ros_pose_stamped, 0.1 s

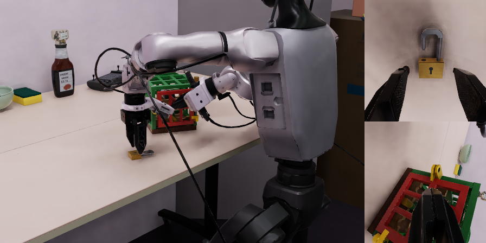R 282 82 88, 75 42 -51, 44 25 86, 0. L 252 239 29, 0 -1 -100, -92 38 0, 50. Camera -585 954 466, 66 -68 -32, -72 -69 0
right_pose: {position: {x: 0.2818, y: 0.0816, z: 0.0876}, orientation: {x: 0.438, y: 0.749, z: 0.428, w: 0.253}}
right_gripper: {position: 0.0000}
left_pose: {position: {x: 0.2522, y: 0.2395, z: 0.0286}, orientation: {x: 0.557, y: -0.831, z: 0.002, w: 0.003}}
left_gripper: {position: 0.0497}

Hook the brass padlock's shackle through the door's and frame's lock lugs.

right_pose: {position: {x: 0.2819, y: 0.0816, z: 0.0878}, orientation: {x: 0.438, y: 0.749, z: 0.428, w: 0.253}}
left_pose: {position: {x: 0.2509, y: 0.2404, z: 0.0208}, orientation: {x: 0.559, y: -0.829, z: 0.003, w: 0.001}}
left_gripper: {position: 0.0502}
